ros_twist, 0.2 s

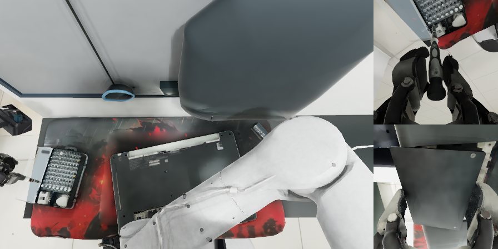R 144 90 23, 9 2 -100, 98 20 9, 81. L 264 398 198, -7 -4 -100, -55 -83 8, 16. Camera 187 9 760, 33 1 -94, 0 -100 -1

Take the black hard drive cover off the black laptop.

right_twist: {linear: {x: 0.003, y: 0.002, z: 0.006}, angular: {x: 0.00, y: 0.00, z: -0.02}}
right_gripper: {position: 0.060}
left_twist: {linear: {x: 0.000, y: 0.000, z: 0.000}, angular: {x: 0.00, y: 0.00, z: 0.00}}
left_gripper: {position: 0.000}
